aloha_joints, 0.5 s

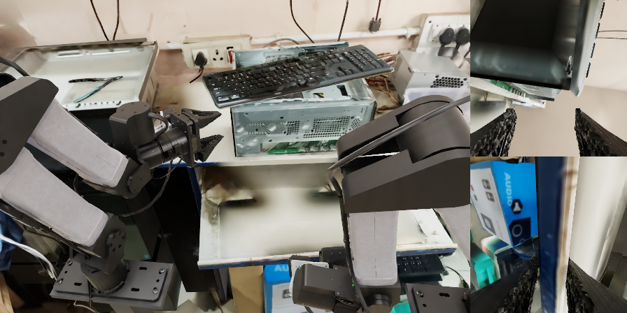R joints 89 124 23 23 50 -15, 136 -99 -96, 78 11 -62, 61 10 78, 28. L joints -14 76 8 58 27 -90, 294 152 133, 73 -67 -14, 16 -4 99, 55. Camera -250 2 549, 73 15 -67, 13 -99 -8
[-0.246, 1.321, 0.143, 1.019, 0.476, -1.564, 0.59, 1.559, 2.170, 0.399, 0.396, 0.871, -0.256, 0.30]

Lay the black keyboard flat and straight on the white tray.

[-0.234, 1.301, 0.146, 1.139, 0.495, -1.561, 0.60, 1.564, 2.157, 0.389, 0.398, 0.872, -0.258, 0.00]
